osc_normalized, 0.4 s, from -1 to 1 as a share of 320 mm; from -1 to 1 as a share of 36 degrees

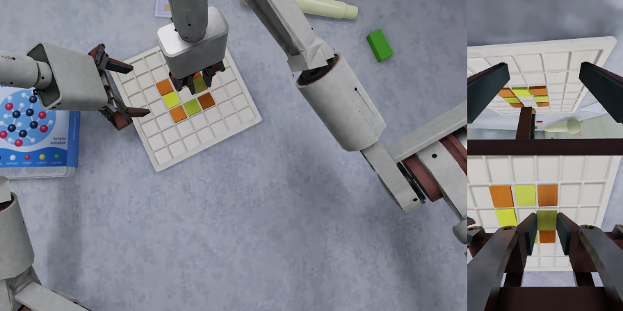R 479 7 33, -1 0 -100, 40 -92 -1, 24. L 476 121 6, 15 -45 -88, 95 33 0, 78. Camera 286 -12 587, 11 -7 -99, -5 -100 6

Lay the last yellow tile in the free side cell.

[-0.002, 0.004, -0.023, 0.000, 0.000, 0.000, 0.49, 0.000, 0.000, 0.000, 0.000, 0.000, 0.000, -1.00]
